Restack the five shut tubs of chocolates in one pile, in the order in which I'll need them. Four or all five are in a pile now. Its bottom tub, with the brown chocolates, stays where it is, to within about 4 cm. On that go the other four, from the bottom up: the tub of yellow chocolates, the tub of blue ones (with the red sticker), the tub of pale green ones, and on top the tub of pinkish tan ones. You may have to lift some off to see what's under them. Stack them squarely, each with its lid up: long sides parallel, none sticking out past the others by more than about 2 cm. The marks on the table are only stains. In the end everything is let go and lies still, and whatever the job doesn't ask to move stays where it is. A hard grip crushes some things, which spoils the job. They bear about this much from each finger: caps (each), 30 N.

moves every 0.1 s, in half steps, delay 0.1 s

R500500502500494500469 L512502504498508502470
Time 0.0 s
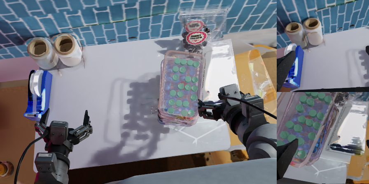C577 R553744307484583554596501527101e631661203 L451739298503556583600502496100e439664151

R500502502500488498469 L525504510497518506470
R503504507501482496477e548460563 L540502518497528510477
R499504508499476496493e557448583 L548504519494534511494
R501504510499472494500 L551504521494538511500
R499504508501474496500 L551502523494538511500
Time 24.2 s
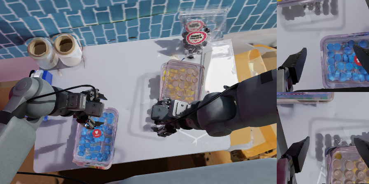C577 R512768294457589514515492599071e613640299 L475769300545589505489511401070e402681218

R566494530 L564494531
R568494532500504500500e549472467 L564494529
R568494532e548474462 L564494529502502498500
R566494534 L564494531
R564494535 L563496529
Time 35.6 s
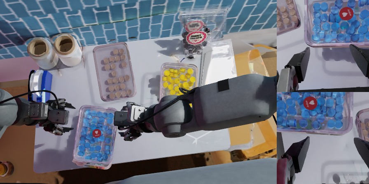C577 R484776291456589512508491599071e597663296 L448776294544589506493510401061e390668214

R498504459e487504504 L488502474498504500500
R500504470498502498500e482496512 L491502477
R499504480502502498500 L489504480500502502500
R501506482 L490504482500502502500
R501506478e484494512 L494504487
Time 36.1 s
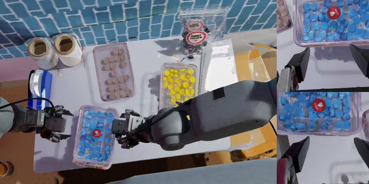C577 R483776285456589513511491599071e594664297 L446777289545589504490509401061e388665211

R502504488e481484520 L493502493
R503504494 L493504491498502500500
R505508495500502498500 L493506491
R503510490 L491510491
R501510490e482492514 L493510491500502502500
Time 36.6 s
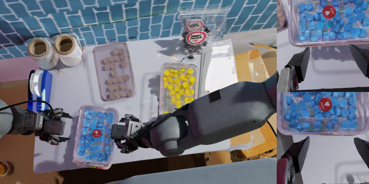C577 R483777282456589513512491599071e592664298 L445777287545589503489509401061e388664211

R503506496e484488516 L495508493
R506504503 L497504495
R508504503
R506504503
R506502503 L496502499
R506502503 L496502499
R504502503
R504502503
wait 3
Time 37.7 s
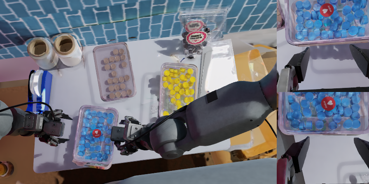C577 R483778281457589513512491599071e589663300 L445778286544590502488508401061e388665211

hold
R502520500 L502518498500498500509
R502538500 L507538497500498500509
R496550497 L511550495500498500507
R490552497 L510552497
R484536500 L514534500
R480520499 L520518499
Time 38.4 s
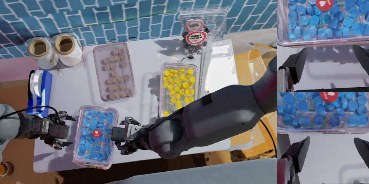C577 R482788282457589513512491599071e586667298 L446788285544590503489508401069e391669212

R474506500 L522504501
R474500500e477502507 L522500501
R480496499 L518496503
R482492499 L518494501
R482480499 L518484501
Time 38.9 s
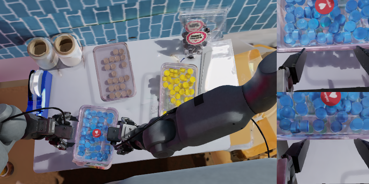C577 R480790282458590513513491599071e582668299 L449790285543590503490508401070e393671212

R482470497 L518474499
R480458497 L516462500
R482450499 L516456500
R480462499 L516470502
R480480499 L516486500
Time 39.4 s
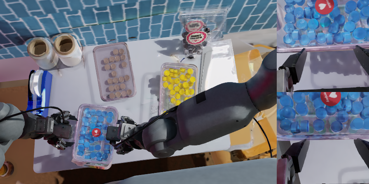C577 R480784282459590513513491599071e583666300 L449784285542591503490508401070e391668211

R482488497 L518494499
R482488497 L518494499
R482488497 L518494499
R482488497 L518494499
R482488497 L518494499
R482488497 L518494499
R492468503 L526474504
R501448506 L535454507
R518446519501498506500 L554450520
R531454527e535448521 L567460528
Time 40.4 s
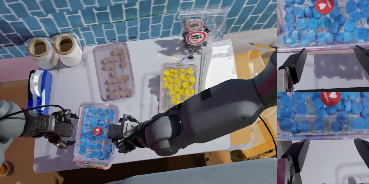C577 R482779283458590513512491599071e587662301 L451779286542591503490508401070e390668211

R542468530e536446519 L578470531
R542476530500496502500 L578478531
R544482529 L579484529501500494500
R544484533 L578486531
R542486528 L579490529
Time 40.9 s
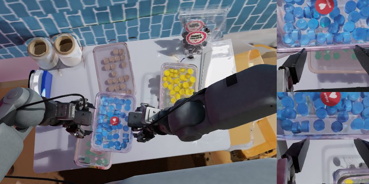C577 R497775291459590512511492599071e598650304 L466774294543590504491508401070e395674216

R544488531 L580492532
R542488530 L578492531
R542488530 L579492529501500496500
R542490532501498504500e543476482 L578492531
R544490533501496504500e544478478 L579492529
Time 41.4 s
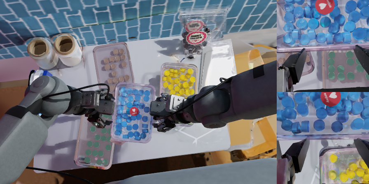C577 R512774298459590512511492599071e608642301 L481774301543590504491508401070e403682224

R542490532 L576492531501500496500
R540488532 L576492531
R542490532 L579492529
R542490532 L578490531
R542492532 L576492531499500496500
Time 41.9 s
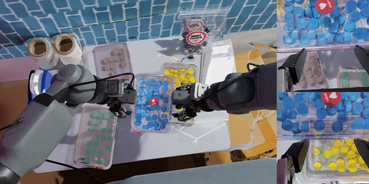C577 R528774306459590512510492599071e618636296 L497774309543590504492508401070e414688233

R542492532 L577492529
R542494532501496504500 L577496529
R536496529501496504500e523494479 L571496526500500498500
R517496521e516500484 L552494518
R508496517 L544496514
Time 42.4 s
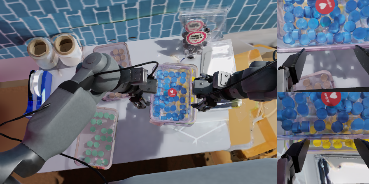C577 R542775313459590511508491599071e624631292 L511775316543590504493508401070e424692242

R504498515501498506500 L540502514
R506498515 L541500512
R501502510 L535502507
R495504507 L529504506
R493504505 L528504504
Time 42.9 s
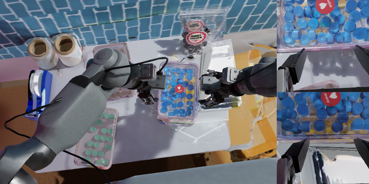C577 R548776317458590512509491599071e625632290 L517777319543590504493508401070e429693245

R489502505 L524502501
R484502502 L520502501
R482504501 L516504498
R480504501 L514504498
R480504501 L514504498
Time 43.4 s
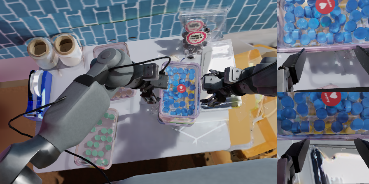C577 R549779317458590512509491599071e625633291 L518779320543590504493508401070e432693246

R480500499 L514500498
R480496499 L515498496
R480494499 L513496496
R480494499 L513494496
R480494499 L512494498
R480494499 L512494498
R482494499 L513494496
R482494499 L512494498
R494492499 L502492498501500496500
R504490499 L490490499
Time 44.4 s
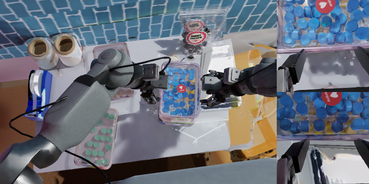C577 R549780317457590512509491599071e624633291 L518780320543590504493508401070e432693246

R514490498 L484488500500498498500
R525490497 L480486501
R515474494 L484468498
R503454494 L490450499
R480440487 L483436493
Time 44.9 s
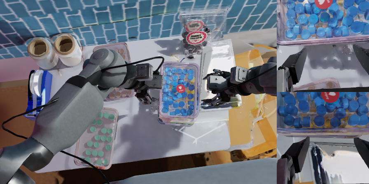C577 R551775317456589512508491599071e627630288 L514776319543590504494508400070e427692244

R467438479 L467432487
R448454470498502500500 L450450481
R442470467e503506494 L445466474
R437486463e496520501 L438484467
R435496460 L440494469500502498500
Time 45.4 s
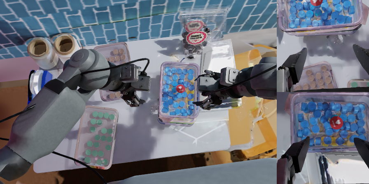C577 R541764312456589512510491599071e630627286 L504764314544590505494508401070e416688239

R437506459 L440502469
R437510459500500500500 L436506471
R439514461 L436510469
R439514459 L438510469500502500500
R439512461498502500500 L438510469
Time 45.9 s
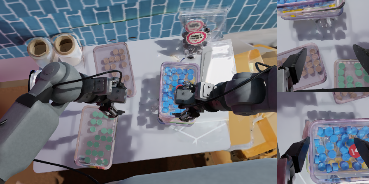C577 R525765303456589513510491599071e624634291 L488766306544590504492508401070e405683228

R441514461e470546512 L437508471
R439514459e468548510 L438510469
R439514461 L438510469
R439512461 L436510469500502500500
R441512463 L436510471
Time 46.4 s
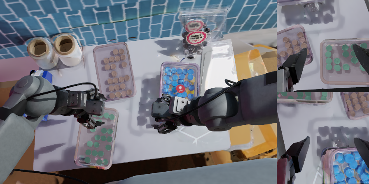C577 R509768295456589513512491599071e615645295 L472769298545589504491508401070e397676219

R441516463500502500500 L436512471
R443518464 L436514469
R445524462e441540514 L436520469
R446526468e437538515 L437524471
R450536471500500498500 L441534473498500500500
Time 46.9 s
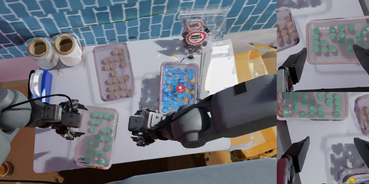C577 R493772286456589514513491599071e602656298 L456772291545589503490509401070e390669213

R460542472 L449538477
R476530482 L465526487
R487530492e467512505 L475526488
R489534494e465510507 L483528493
R491532493 L483530492500500502500
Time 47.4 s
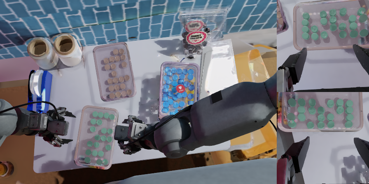C577 R484779281456589514513491599071e592663299 L447780287545589503490508401070e389667211

R499528496 L491526493
R499526496 L497520495
R499522496 L498518498
R501518496 L498514500
R503512496e487496506 L498508502
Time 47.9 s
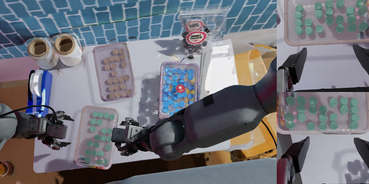C577 R483785281456589514513491599071e587666298 L445786285544590502489508401070e391668211

R502510498e487496508 L499506504
R502512502 L501508504
R504514503 L502510502
R502514498 L500512502
R503510496 L500508502
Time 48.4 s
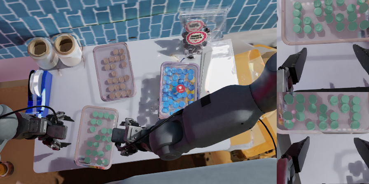C577 R482787281457589514513491599071e585666299 L445788285544590502489508401070e391669211

R503506496
R503504496 L501500504
R503504496 L501498504
hold
hold
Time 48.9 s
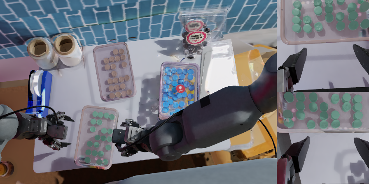C577 R483788281457589514513491599071e584667298 L444789285544590503489508401070e392670212

hold
R501518496500502500500 L502518498
R501538494 L505538497
R499552496 L507552493
R495554503 L507554495
R489536507 L512536498
R485520506e492520483 L517520496
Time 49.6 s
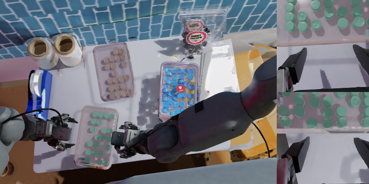C577 R481798280457589514514491599071e581672296 L447798285544590503489508401070e396675213

R479508505e496518485 L519508497
R481504505 L519504495
R485498506 L517498496
R485492504 L521496495
R485480504 L521486495
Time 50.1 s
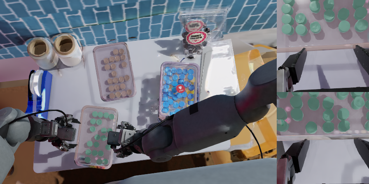C577 R479800280458590514514491599071e579674294 L449800285543590503490508401070e397676214

R483470504 L519476495
R483458504 L517464496
R483450506e520490505 L517458496
R483464504e514494502 L519472497
R483478504 L517488496
